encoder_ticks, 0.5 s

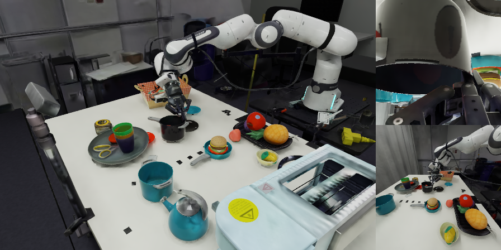R joints -44 73 16 -46 33 93 -123, 672 -260 84, 18 78 -60, -98 22 -1, 5. Camera 1254 546 622, -52 -69 -50, -80 60 -1
1548,2877,2231,1526,2420,3109,644,5

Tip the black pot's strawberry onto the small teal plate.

1519,2749,2234,1396,2430,3118,653,0
